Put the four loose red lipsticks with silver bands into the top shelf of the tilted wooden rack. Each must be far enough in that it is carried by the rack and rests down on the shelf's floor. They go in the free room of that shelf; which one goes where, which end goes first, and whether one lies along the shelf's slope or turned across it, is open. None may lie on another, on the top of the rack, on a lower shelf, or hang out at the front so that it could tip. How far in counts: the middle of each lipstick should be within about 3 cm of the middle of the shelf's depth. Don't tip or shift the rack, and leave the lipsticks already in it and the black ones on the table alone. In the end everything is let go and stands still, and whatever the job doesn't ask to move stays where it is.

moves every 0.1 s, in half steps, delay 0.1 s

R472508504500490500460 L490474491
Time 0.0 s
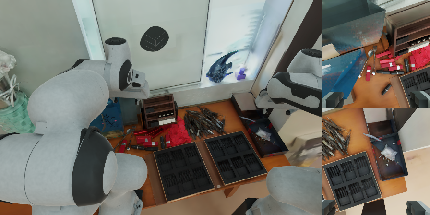C550 R619670385501600497600499492079e609581273 L463668399499600497600501492078e454580286

R444516505498480499460 L481446481
R419522510498470499473 L472422470
R430522509498474499495 L474432471
R427528511499474502508 L468428467
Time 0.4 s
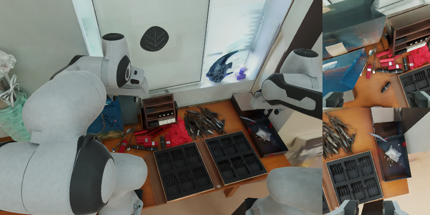C550 R612670386502600497600498501030e610580273 L462662398500600498600500493078e454581283

R427532513499472502500 L463428463
R416536513497468503500 L460420460
R434532509497474503500 L466438468
R432532510497474503500 L461438465497500501500
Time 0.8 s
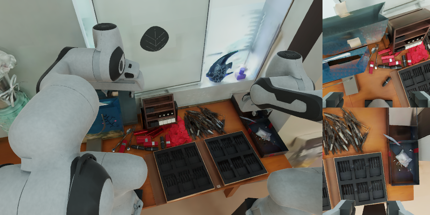C550 R600674387504600497599497515034e612579277 L458649393500600499600500493078e454586275

R426530515497470503500 L456438461495496503500
R415532517497466501500 L447430456495492503500
R433526514497474501500 L456446465496494501500
R426528516497472503500 L449456461497488501500
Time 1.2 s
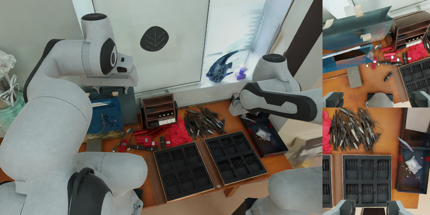C550 R592676387505600498596496527034e612578280 L454641389500600499600500497078e455588270

R421528517497470503500 L443468455497480501500
R414530519495468503500 L436472450495474503500
R404534518495464503500 L431472445495466503500
R399536521495462503500 L431472445497462503500
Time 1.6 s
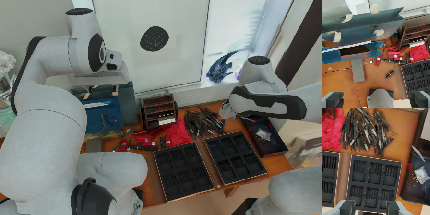C550 R580679389506600498590496543034e611576288 L445636384500600499600500508078e458592266

R402536519495464503500 L435474446497462501500
R401536521495464503500 L437474447497462501500
R401538521493464502500 L437476447497462501500
R403538522493464502500 L438476449496462501500
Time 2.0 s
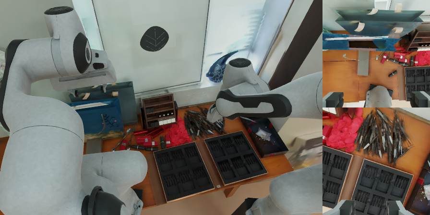C550 R568682390506600498583496556034e609575295 L437632378500600500597500524078e462595263

R401538521494462500500 L438476449496462501500
R400540523496462501500 L439476447496462501500
R402538524496462499500 L438476449496462501500
R401540521496462499500 L441476448496462501500
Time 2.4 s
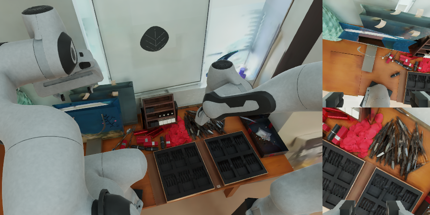C550 R554686391506600497572497569034e605574305 L428629372500600501591499541078e467597261

R400542519496462499500 L441476448496462501500
R400544517496462499500 L441476448496462501500
R400548511496462499500 L441476448496462501500
R400552506496462499500 L439476447496462501500
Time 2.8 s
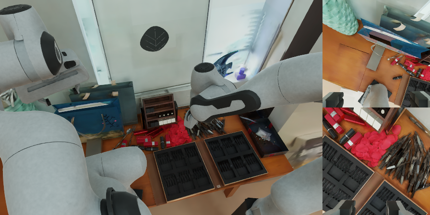C550 R539690392508600498557498582034e600576316 L418625365500600501581499558078e472598261

R400552504498462499500 L441476448494462498500
R401554502498462499500 L439476447494462498500
R399554500498462499500 L438474449494460498500
R399554500496464499500 L438474451494460498500
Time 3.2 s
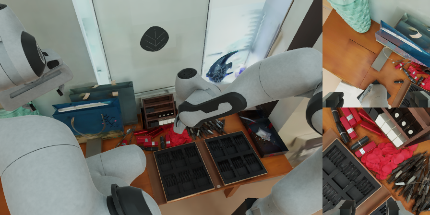C550 R527695391509600499544498590034e595578324 L411622359499600503571499570078e475598262

R399554500496464499500 L435474452492462498500
R399554502496462499500 L435476452492462498500
R399554502496462499500 L433476452492462498500
R397554501496462499500 L452484466490472497500
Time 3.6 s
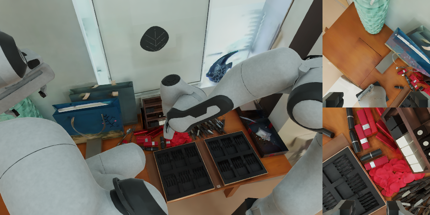C550 R512702389510600500525498597034e588583334 L401617351498600504555498583078e478597265

R398554499496464499500 L471490478491482495500
R404550499496466499500 L487496489491490495500
R426542502496474499500 L492500493490494497500
R438536504497476497500 L494500494490494497500
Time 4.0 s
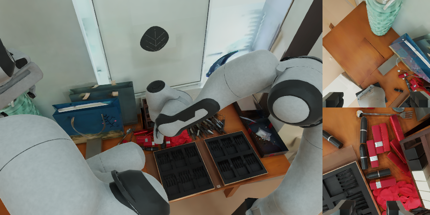C550 R499707387509600500510499599034e581589340 L398616350498600504550498586078e479595267

R448532505497478497500 L494500492492494498500
R453528504497480495500 L495500494492496498500
R458526501497482495500 L497500497
R464524501497484495500 L497500497
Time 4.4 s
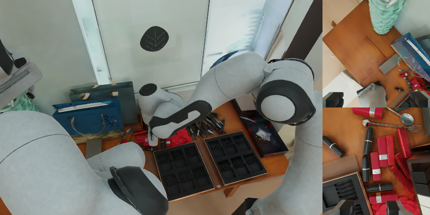C550 R492710387508600501502499600034e577593344 L397616349500600500548500588078e478594268

R468522501497486495500
R474520502497488495500
R475518500497488495500
R477518501499488496500
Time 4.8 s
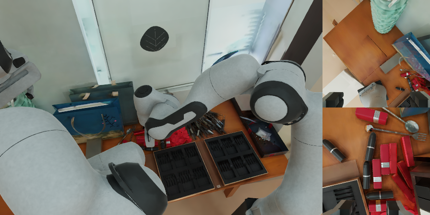C550 R489712387508600500498500600034e575595345 L397616349500600499548501588078e478593268

R477518501499488496500
R483516501499490496500
R487514500497492495500
R493512502498494493500
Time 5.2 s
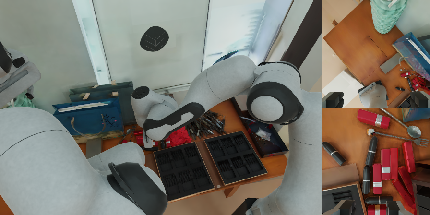C550 R487713387508600501495500600034e574596346 L397616349500600499548501588078e478593269

R495510503500494494500
R495508503499494496500
R496508501499496496500
R496508501
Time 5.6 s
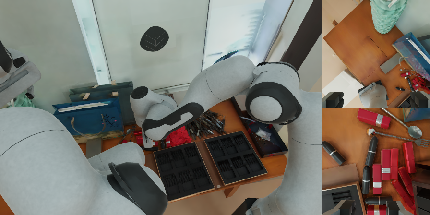C550 R486713387509600501494500600034e573597347 L397616349500600499548501588078e478593269

R496506501
R497504501
hold
hold
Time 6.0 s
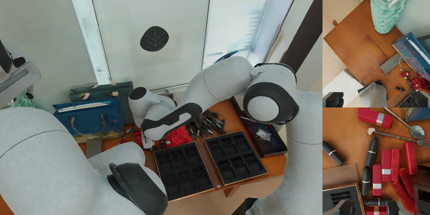C550 R486714387511599500493500600034e572598347 L397616349500600499548501588078e478593268

hold
hold
R477514505501496503500
R453528510503494503500
R428544515505492506500
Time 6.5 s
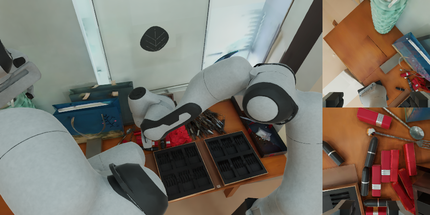C550 R484715388510599501491500600034e571600348 L397616349500600499548501588078e478593268

R415556517504492508500
R426566523505494506500
R439570527505496506500
R457568530503498505500
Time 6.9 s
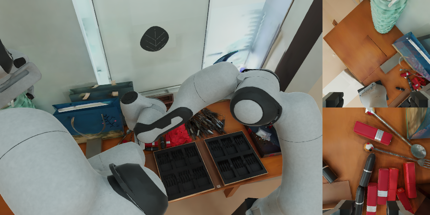C550 R474722389509600503486498599034e565608351 L397616349500600499548501588078e478593268

R470562530503500505500
R480544525503502505500
R483538522505502506500
R484532518504500508500
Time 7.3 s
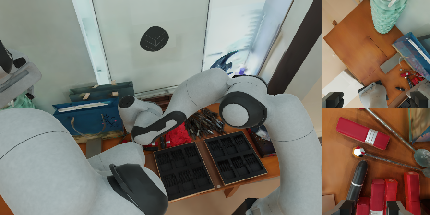C550 R472729391510600502487499599034e561614354 L397616349500600499548501588078e478593268

R483528515504500508500
R485526514504500508500
R488524511505500506500
R491522508505500506500
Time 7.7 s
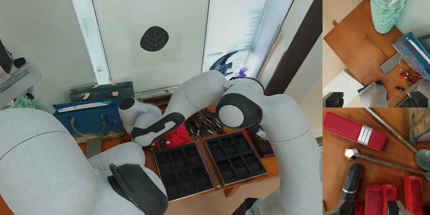C550 R472733393509600503487499599034e560617355 L397616349500600499548501588078e478593268

R492522506505500506500
R492522504504500508500
R492516506504502508500
R492510506504502508500
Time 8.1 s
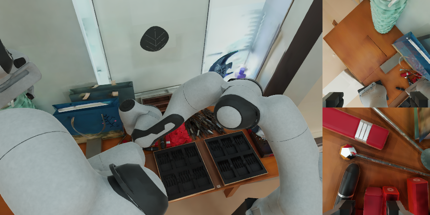C550 R472736393509600503486498599034e559618355 L397616349500600499548501588078e478593268

R492508506505502506500
R492508506503502505500
R492508504503502505500
R492508504503502505500
R492508504503502505500
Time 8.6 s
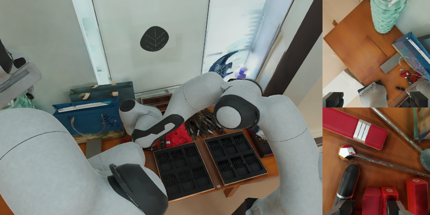C550 R472736393509600503486498599034e559619355 L397616349500600499548501588078e478593268

R496508501
R496508499
R497508497
R499506496
